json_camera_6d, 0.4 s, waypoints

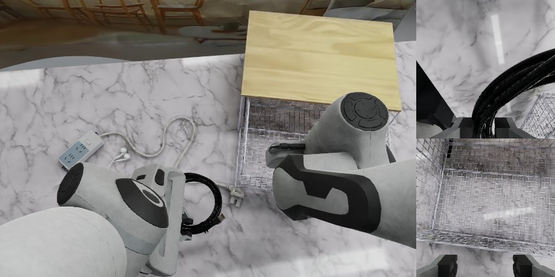R 212 59 854, -5 35 94, 100 3 4, 50. L -43 179 817, 59 39 70, 7 -89 44, 17. Camera 960, 0 -45 -89
{"right": {"position": [0.212, 0.059, 0.854], "rotation": [0.010, -0.936, 0.352, 0.999, 0.027, 0.042], "gripper": 0.050}, "left": {"position": [-0.043, 0.179, 0.817], "rotation": [-0.804, 0.210, 0.556, 0.071, -0.895, 0.441], "gripper": 0.017}}

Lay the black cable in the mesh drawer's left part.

{"right": {"position": [0.176, 0.045, 0.807], "rotation": [-0.232, -0.925, 0.301, 0.970, -0.197, 0.142], "gripper": 0.050}, "left": {"position": [-0.061, 0.147, 0.805], "rotation": [-0.772, 0.150, 0.618, 0.187, -0.875, 0.446], "gripper": 0.000}}
